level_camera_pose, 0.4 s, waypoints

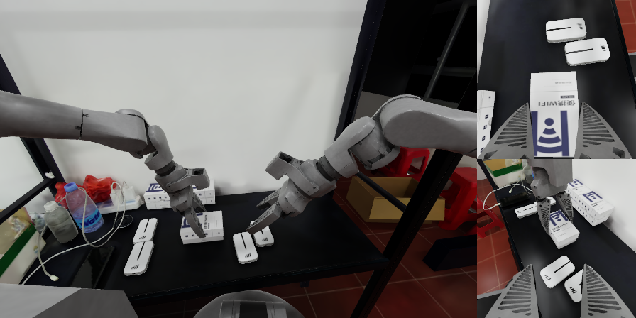R 49 406 414, -57 79 23, 37 0 93, 89. L -130 504 492, 31 95 9, 11 6 -99, 93. Base. Camera 557, 0 46 89, 100 1 0
R512602354443579523537500593089 L467626373531595509511506401093 B500500500

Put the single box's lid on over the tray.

R512602354443579523537500593090 L467628373531595508511505401090
